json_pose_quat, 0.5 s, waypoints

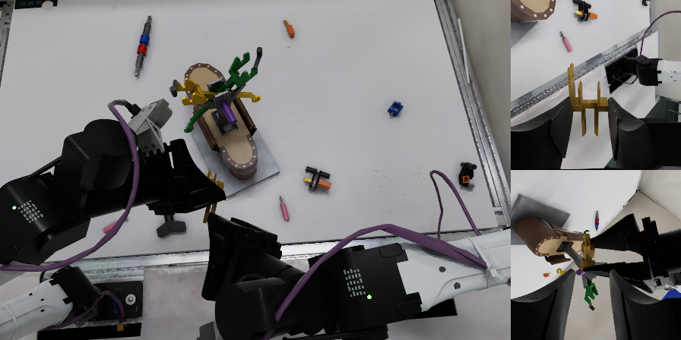R 81 17 258, 45 62 -64, 10 67 73, 38. L 142 39 233, 34 -72 -60, -22 -68 70, 39. Camera -30 -28 804, 33 -1 -94, -7 -100 -1
{"right": {"position": [0.081, 0.017, 0.258], "rotation": [0.194, 0.141, 0.894, 0.379], "gripper": 0.038}, "left": {"position": [0.142, 0.039, 0.233], "rotation": [0.396, 0.894, -0.030, 0.205], "gripper": 0.039}}

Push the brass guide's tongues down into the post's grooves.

{"right": {"position": [0.103, 0.038, 0.228], "rotation": [0.188, 0.163, 0.893, 0.375], "gripper": 0.033}, "left": {"gripper": 0.000}}
